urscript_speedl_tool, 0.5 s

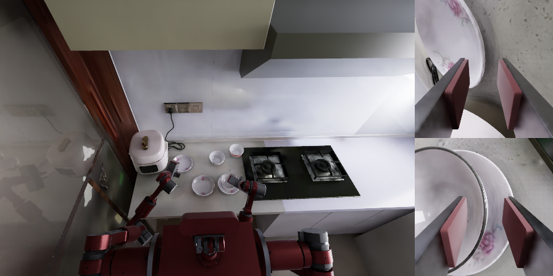R 206 1141 588, -1 88 48, 86 25 -44, 30. L -208 1143 686, 11 79 60, -37 60 -71, 24. Camera 1201, 1 75 66, 100 -1 0

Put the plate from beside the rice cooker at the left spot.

speedl(in_tool([0.090, -0.107, -0.013, 0.19, 0.09, -0.15]), a=5) # right
rq_move(162) # right
speedl(in_tool([0.000, -0.001, 0.072, 0.01, 0.00, 0.00]), a=5) # left
rq_move(240) # left
